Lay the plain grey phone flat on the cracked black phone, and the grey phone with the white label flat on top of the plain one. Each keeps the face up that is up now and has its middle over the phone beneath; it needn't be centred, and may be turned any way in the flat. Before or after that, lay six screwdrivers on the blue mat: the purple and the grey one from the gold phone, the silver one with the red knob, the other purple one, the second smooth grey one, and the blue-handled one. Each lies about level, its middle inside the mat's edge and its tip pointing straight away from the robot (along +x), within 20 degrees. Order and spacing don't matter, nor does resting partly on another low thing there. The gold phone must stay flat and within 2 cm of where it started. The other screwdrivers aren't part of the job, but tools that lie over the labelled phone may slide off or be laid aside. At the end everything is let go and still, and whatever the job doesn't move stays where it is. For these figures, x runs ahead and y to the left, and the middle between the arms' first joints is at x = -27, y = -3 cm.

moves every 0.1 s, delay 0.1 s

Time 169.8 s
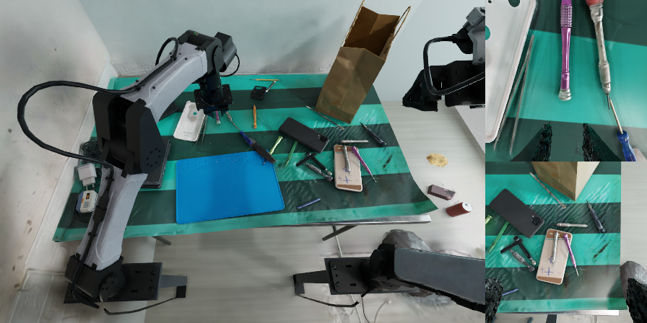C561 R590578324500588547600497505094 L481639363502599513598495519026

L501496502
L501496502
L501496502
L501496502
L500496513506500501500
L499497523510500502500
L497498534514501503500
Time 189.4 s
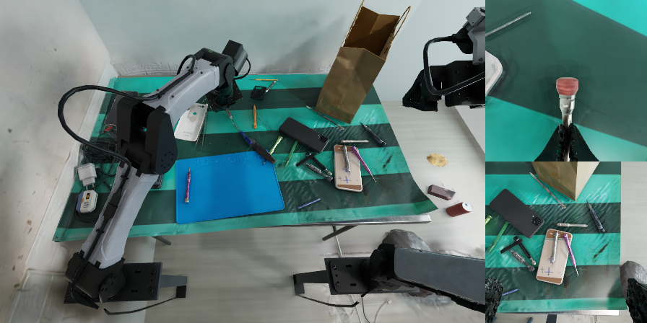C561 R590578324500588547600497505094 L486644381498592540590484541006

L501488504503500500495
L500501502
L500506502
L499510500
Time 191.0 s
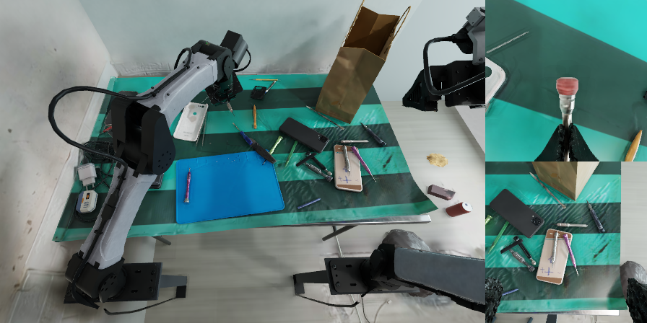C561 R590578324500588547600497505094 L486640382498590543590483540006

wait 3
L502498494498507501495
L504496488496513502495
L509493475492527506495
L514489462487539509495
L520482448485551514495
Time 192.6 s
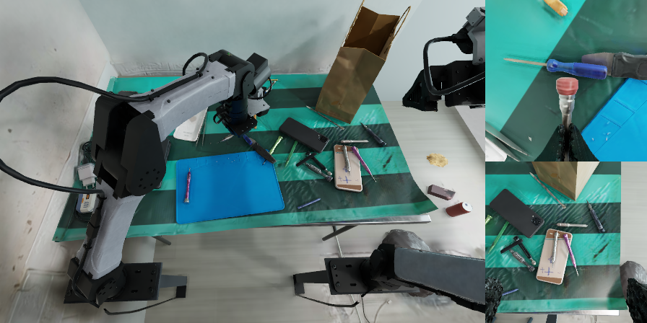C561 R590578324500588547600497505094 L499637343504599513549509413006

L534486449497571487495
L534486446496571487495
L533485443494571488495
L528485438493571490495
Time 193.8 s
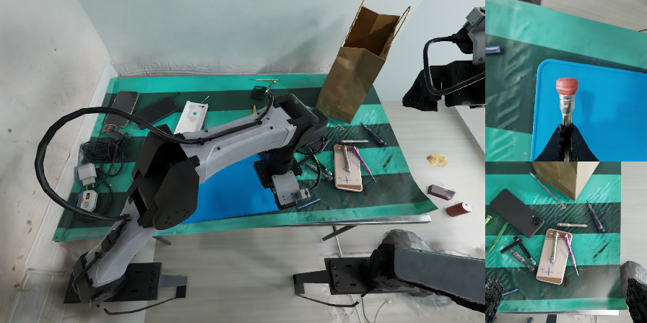C561 R590578324500588547600497505094 L525643300498597477403493477006

L484515484489506508495
L486510487491502506495
L488507488491500506495
L488505488492500505495
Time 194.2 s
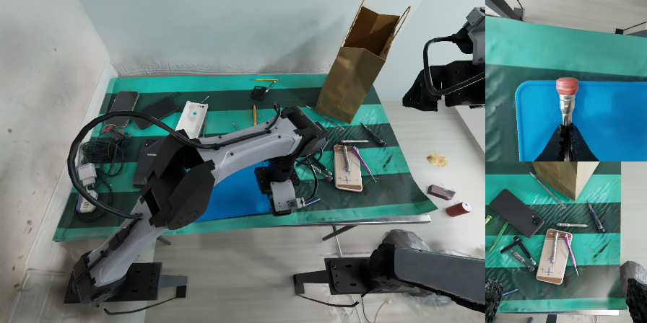C561 R590578324500588547600497505094 L523648298493596474402488482006

L488505488492500505495
L488502488492499505495
L488502488492499505495
L488502488492499505495
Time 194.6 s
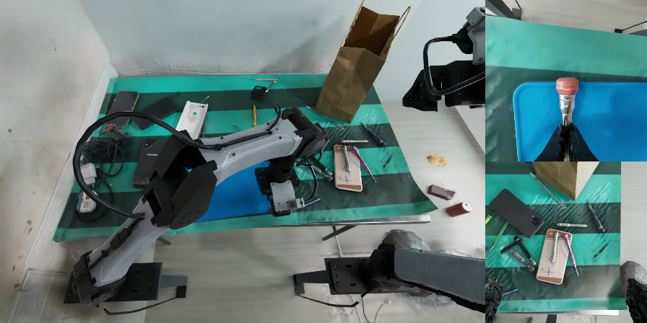C561 R590578324500588547600497505094 L523649298492596474402488483006

L488500489493499505495
L488499489493499504515
L490499489493499504515
L493500491494499503511
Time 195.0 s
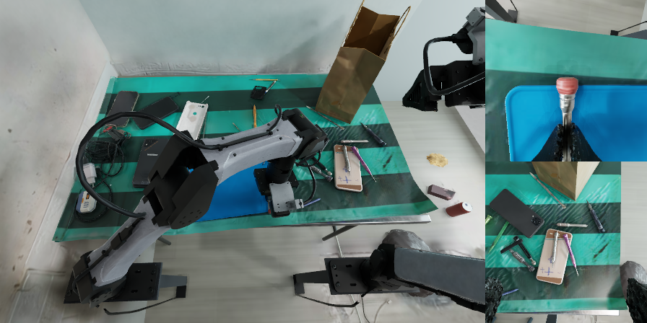C561 R590578324500588547600497505094 L522649297490595472403485483019

L495500493495499502500
L497501496497499501500
hold
hold
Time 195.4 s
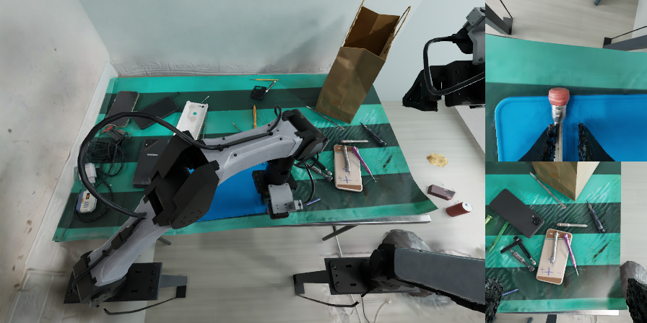C561 R590578324500588547600497505094 L521649295489594468403483484019

hold
hold
hold
hold
hold
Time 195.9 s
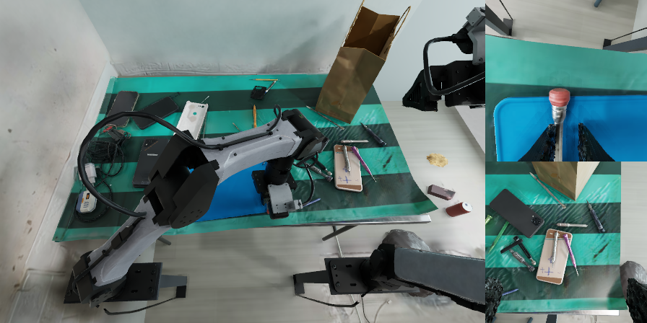C561 R590578324500588547600497505094 L520649295488594467403482483019

hold
hold
hold
R501509502498499499460 L502491502502500497500
R501517503497498498460 L503482502503500495500
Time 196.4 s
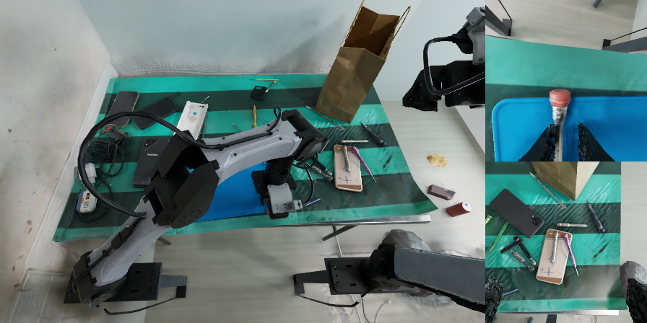C561 R590578324500588547600497505075 L520649295488594467403482483019

R503538507494495496460 L505463504506499490500
R506553512492492495473 L509442507509498485500
R507564516491489493483 L497425512515486485500
R509568521491487491495 L484416516518474487500
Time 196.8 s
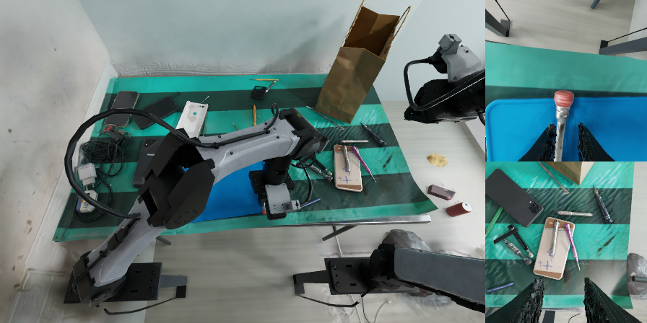C561 R590594324498593537599497511029 L518642295491595469403485481019

R510574525491486491500 L462424518520459494500
R510576526490486491500 L452437524522448498500
R510571524491486491500 L443450526522440502540
R510565523493486491500 L442456528522436502540
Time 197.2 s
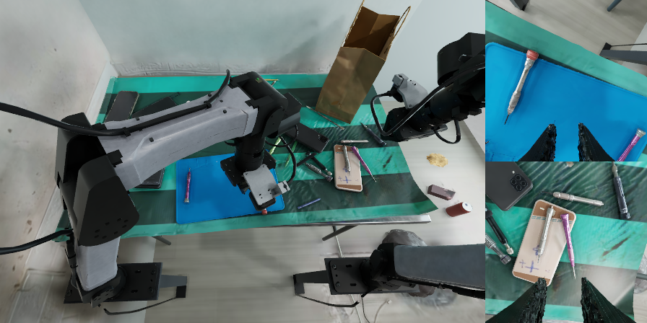C561 R592619329499597522597495523028 L500623297500598480421487440039

R508551518495488493500 L441456529523434500540
R507541514496490494500 L439456529524433498535
R505528510497492495500 L438455529524433496524
R503521506497494496500 L437455528524433495508
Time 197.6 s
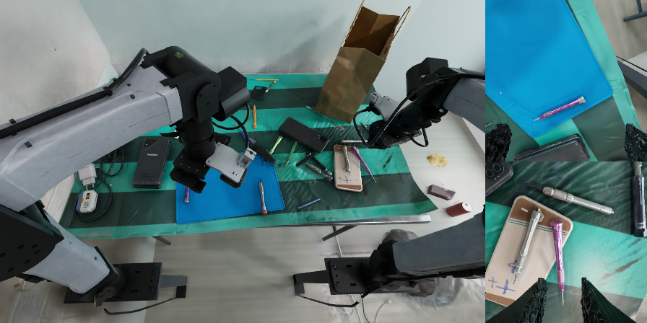C561 R594632334502598518594493532028 L477612302501600495475496403093

R502515502497495497500 L435455527523433493500
R501511498497497497500 L433456524522433492500
R500509496497497498500 L430457522521434490500
R500509495497498498500 L429457519520435489500
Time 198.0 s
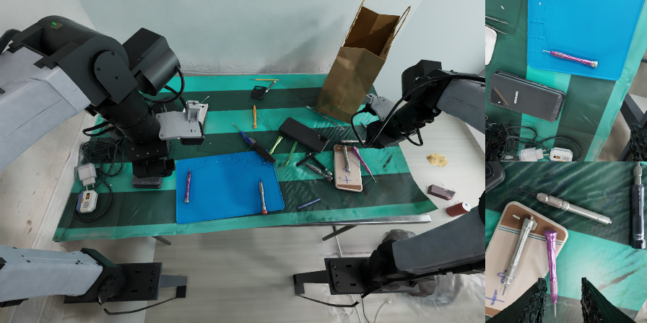C561 R595634336502598519594491534028 L454600309504599514542511410093

R500509495497498498500 L428457518520437487500
R500509494496498498500 L429456518520438485500
R500507495497498498500 L435454518521443483500
R500505497 L442451519523447482500
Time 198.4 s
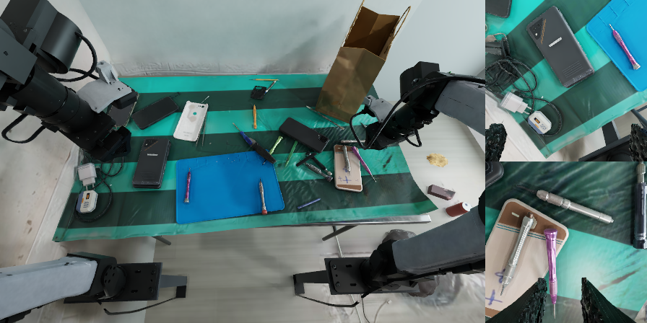C561 R595635335503598517593491536028 L427593311500597525590511459093

R500504497 L459455517522459485500
L471459515521469487500
L484464514519480491500
L490468513517486494500
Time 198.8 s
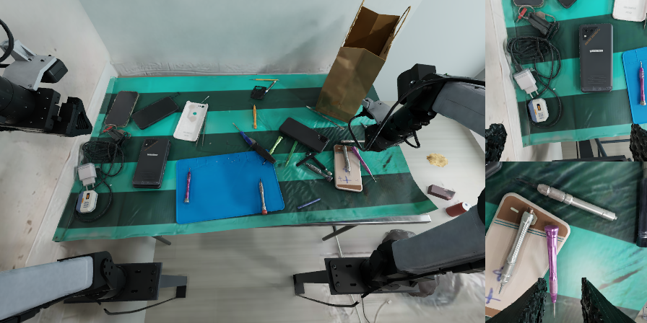C561 R595636334504599516593490537028 L414587312501595533600500497093

L495471512515491497500
L498474512514495499500
L499476511513497501500
L498477511513498501500
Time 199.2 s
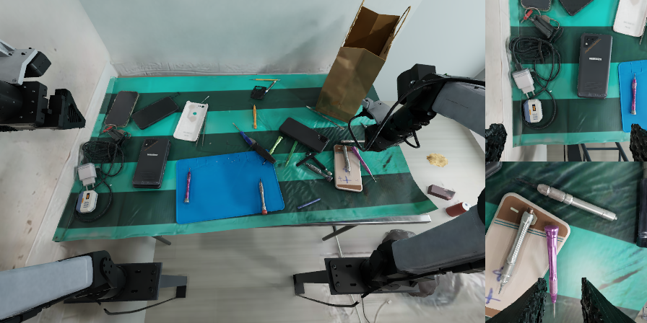C561 R595636334504599516592490537028 L413586312502594535600497503093

L498477511513498502500
L498477511513498502500
L498479510512499502500
L498482509511499502500
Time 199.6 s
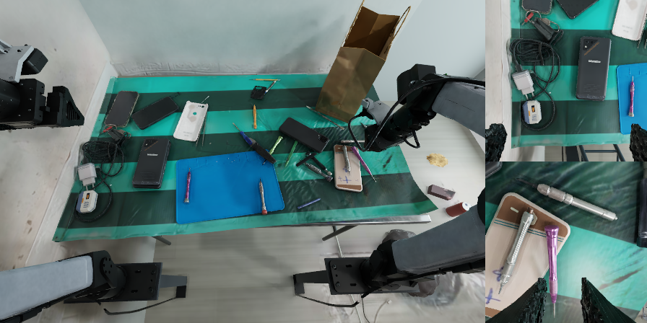C561 R595636334504599516592490537028 L413584313502592538600496504093

L498487508508500502500
L498492507505500501500
L499497505
L499500503
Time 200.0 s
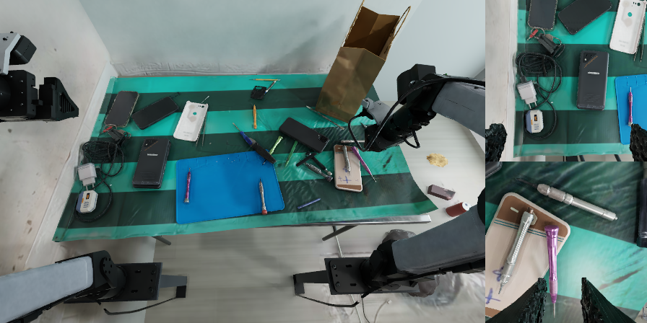C561 R595636334504599516592490537028 L413580315500589545600498504093

L499502501
L500502501
L500502500
L500502500
L500502500
L500502500
L500502500
L500502500
L500502500
R499509499497500501500 L500502500
R498518497493499501500 L500502500
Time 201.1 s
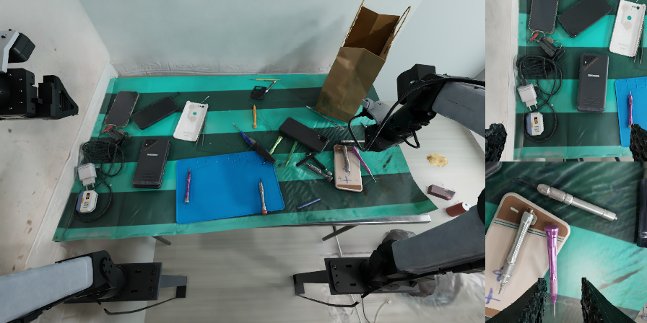C561 R595636334504599516593490537028 L412580315500589545600498505093

R497526495490498502500 L500502500
R497528495489498502500
R498522495492498502500
R498516497494499501500
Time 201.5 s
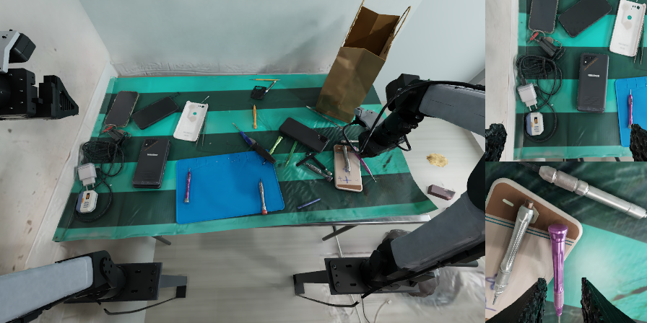C561 R594646332502600503592497538028 L412580315500589545600497505093

R499509499497499501500
R499507499497499501500
R499505499
R499503499498499501500
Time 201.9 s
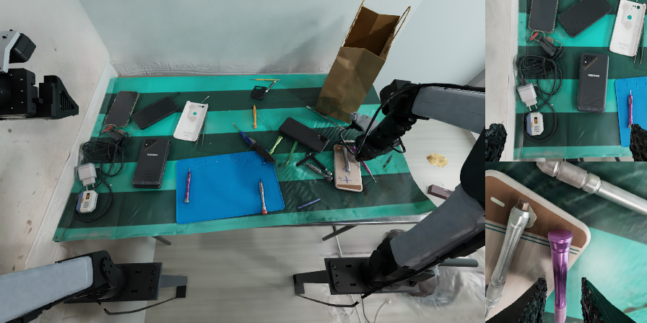C561 R594650332502600500592498539028 L412580315500589545600497505093

hold
hold
hold
hold
R500499500499499500472
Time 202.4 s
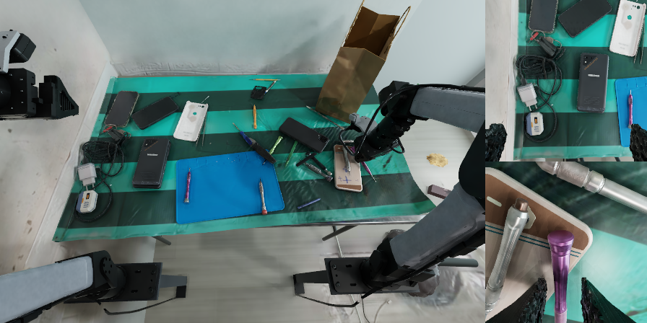C561 R594650332502600500592499539028 L412580315500589545600497505093

R500499500499500500472
R500499500499500500490
R501499500499500500492
R501499500499500500492
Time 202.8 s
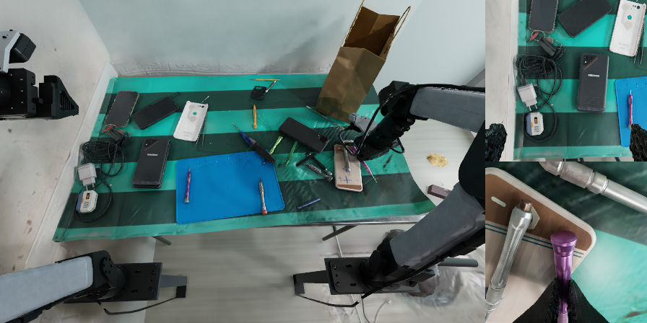C561 R594650332501600500592499539008 L412580315500589545600497505093

R500499500499500500492
R501492501502500500492
R501484502505500499492
R501473505509500498492
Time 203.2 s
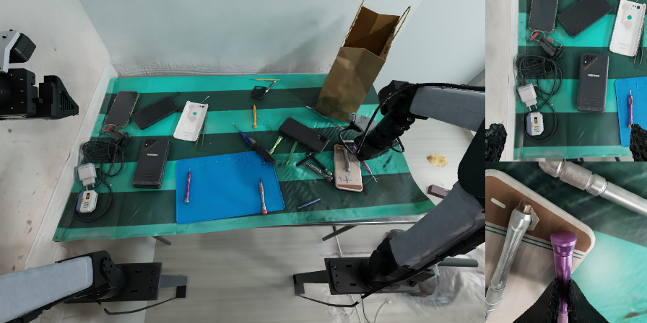C561 R594650332501600499592499540008 L412580315500589545600497505093

R502462507513501498492
R502460508514501498492
R501464506513500498492
R501477503508500499492
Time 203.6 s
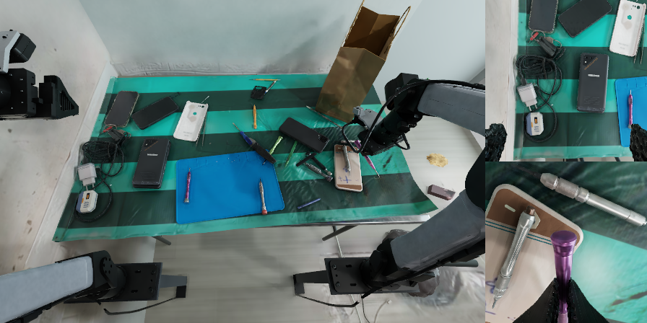C561 R594642334503600509592494539008 L412580315500589545600497505093

R501485500505501499492
R501488500504501499492
R501488500504501499492
R501488500504501499492
R501488500504501499492
R500489500504501499492
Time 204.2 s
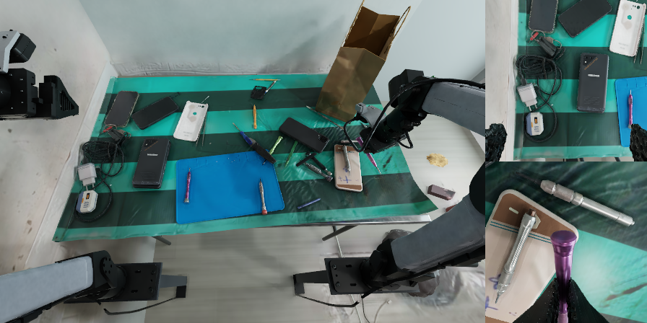C561 R594640335503599511592493539008 L412580315500589545600497505093

R500492499
R500498498
R500503498
R500504497
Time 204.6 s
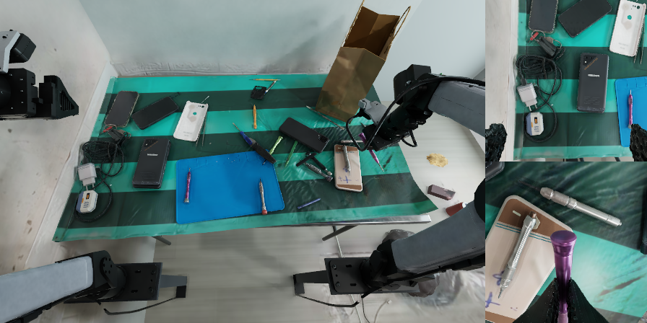C561 R594637335504599515592491539008 L412580315500589545600497505093

R500504497
R500503498
R500502500
hold
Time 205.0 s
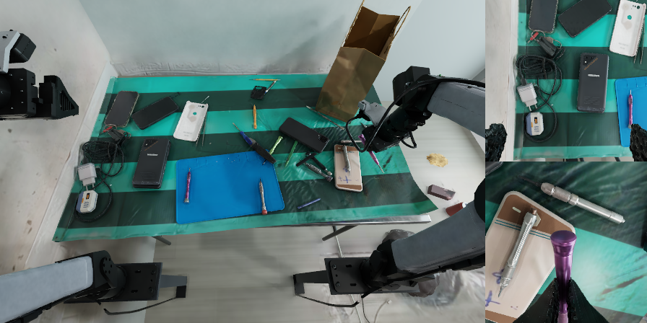C561 R594638334504599514592491539008 L412580315500589545600497505093

hold
R491499498499493500492
R481497495499486499492
R460492488499471498492
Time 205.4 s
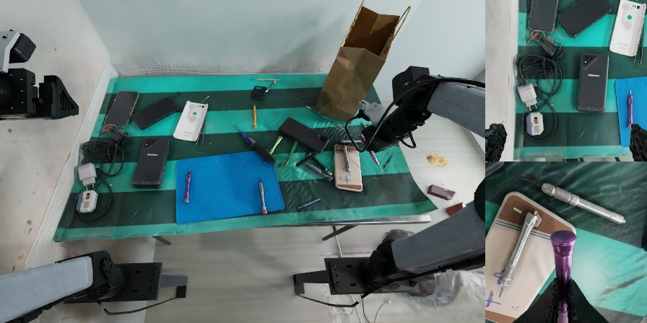C561 R592638334503599513591491541008 L412580315500589545600497505093

R445486481499459496492
R432481476500447495492
R428481474500441494492
R427488471499439493492
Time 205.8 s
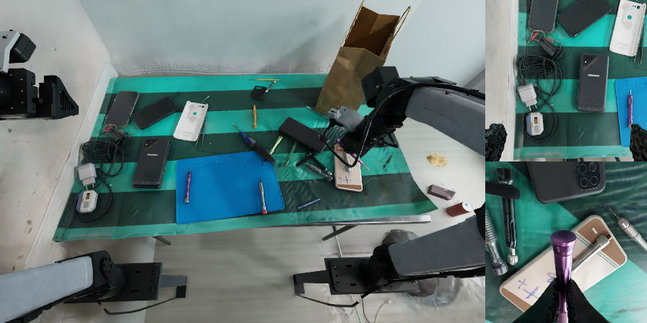C561 R570634329500599516561487578008 L412580315500589545600497505093

R427494470498438493492
R428499471498438492492
R428501473499438492493
R427502477500438492492
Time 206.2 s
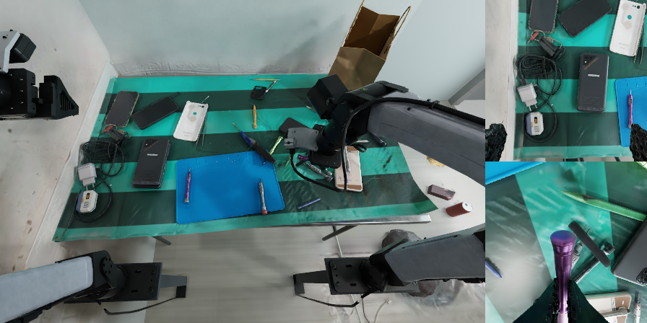C561 R544633317497599514499486599008 L412580315500589545600497505093

R424504481501438492492
R423505483503438492493
R422505483504438493493
R422505483505437494492
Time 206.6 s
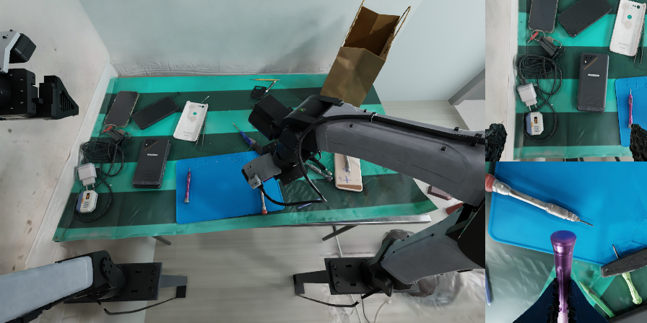C561 R518635308496599513439487578008 L412580315500589545600497505093

R420506483506437494493
R427511485505441494493
R434515486504445494493
R456523491502458493493
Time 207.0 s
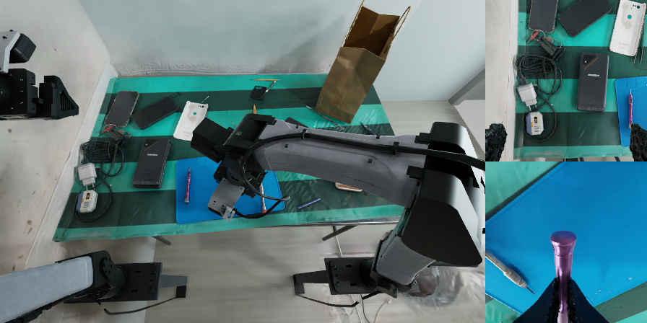C561 R493637301491599514405488529008 L412580315500589545600497505093

R474528495500470492493
R489527499498481492493
R494524502498489494493
R496518502498493495493
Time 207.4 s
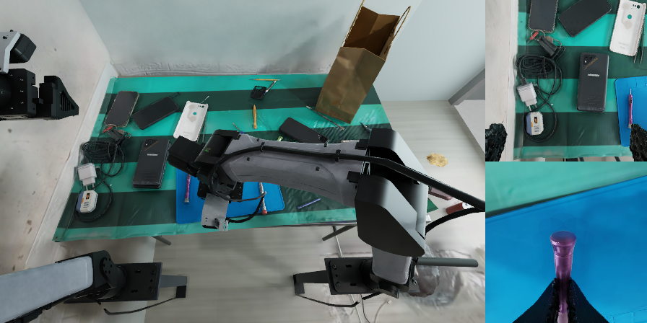C561 R489645298496599511400495508008 L412580315500589545600497505093

R496515502499495497493
R496513502499496497493
R496512502499496497493
R495510502499496498493
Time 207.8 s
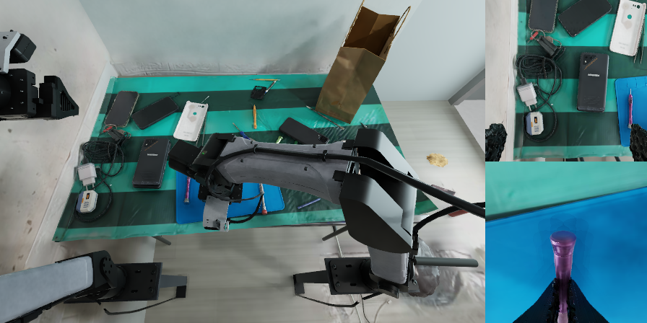C561 R489648298499599510400498507008 L412580315500589545600497505093

R495508502499496499493
R494506502499497499493
R494506502499497499493
R494505502499497499515
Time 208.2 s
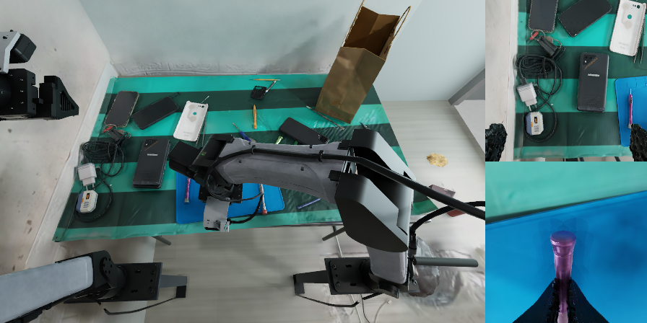C561 R489649298499599510400498506008 L412580315500589545600497505093

R497505501499497499515
R500504500499498499512
hold
hold
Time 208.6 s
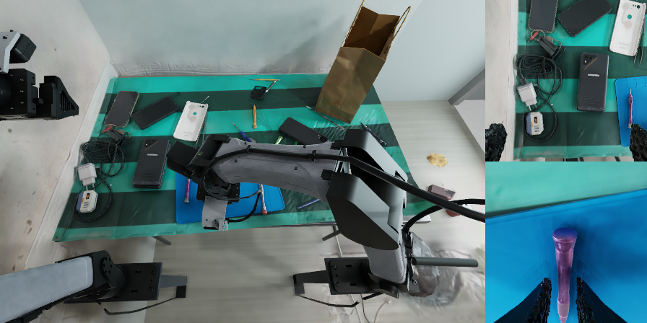C561 R488650299499600510400499503021 L412580315500589545600497505093

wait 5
R499490501501500502500
R498480501503500505500
R497461503505502510500
R497442505507504515500
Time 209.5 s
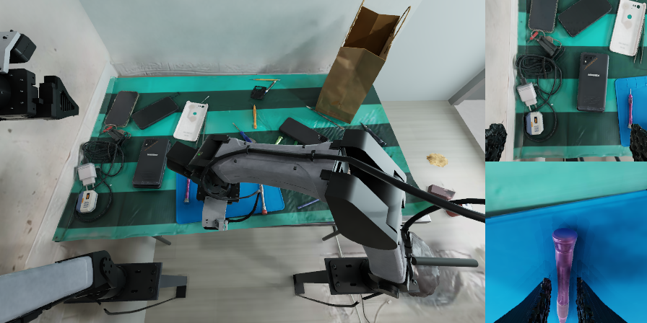C561 R488649299499599510400498503022 L412580315500589545600497505093

R513436511507519518500
R530442515504533518500
R553466521499551515500
R565485528495564513500
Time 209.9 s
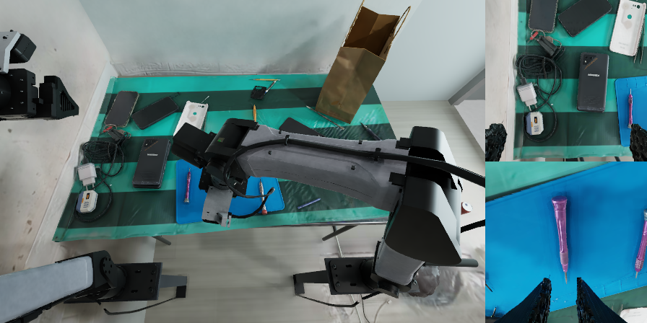C561 R494632302487598517404483524022 L412580315500589545600497505093

R570496529493571513507
R567497527494574514507
R564495526496575516500
R562495525497575517500
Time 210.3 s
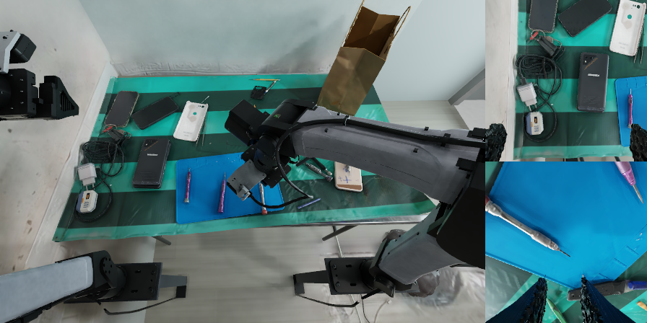C561 R519634312496599517445484582028 L412580315500589545600497505093

R562496525498575517500
R562497525499575516500
R562498525500575516500
R562499525501574516500
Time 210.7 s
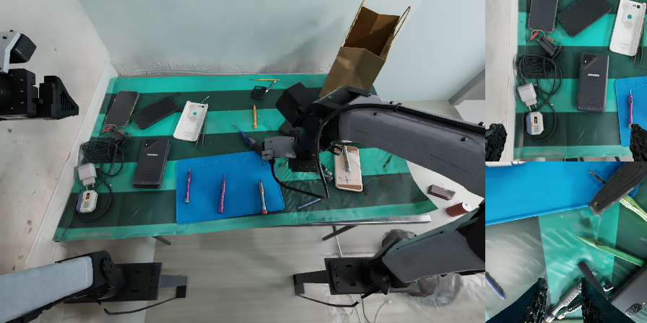C561 R543635321501599515518485597028 L412580315500589545600497505093

R563499525502574515500
R562499526503574514500
R558499525504571513500
R556500525505568512500
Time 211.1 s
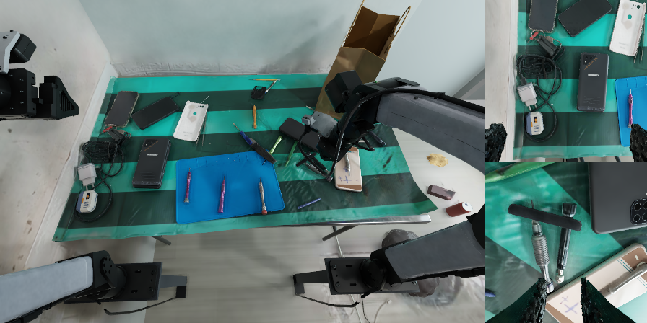C561 R567635328503599512580490559028 L412580315500589545600497505093

R543501523505556511500
R533500522505546509500
R518497521507532507500
R511495519507523506500
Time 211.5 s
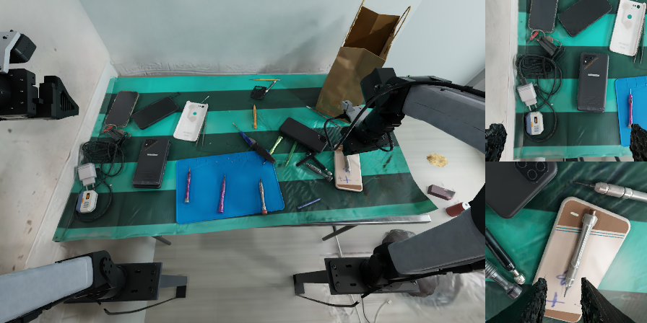C561 R581637331504599509599495513028 L412580315500589545600497505093

R505495516507515505500
R502495514507510504500
R500495512507507503500
R499495512507505503500
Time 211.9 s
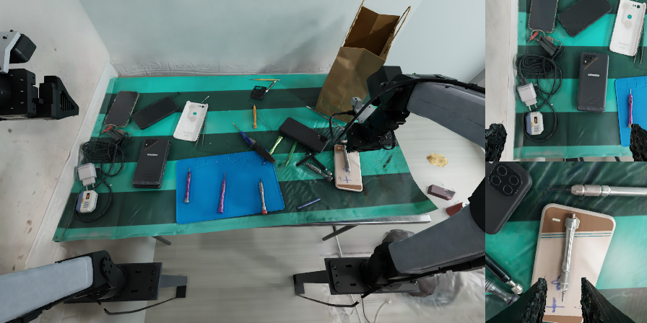C561 R582637332504599510600496504028 L412580315500589545600497505093

R499495512506504503500
R499495512506504503500
R500495510506503502500
R501496508505502501500
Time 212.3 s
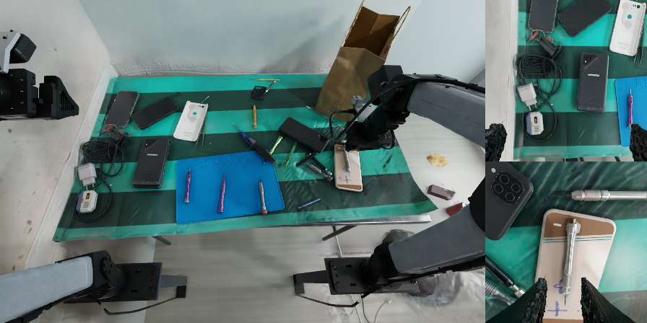C561 R582637334502599512600498501028 L412580315500589545600497505093

R500496505503501501500
R500497502
R500497500
R500497500
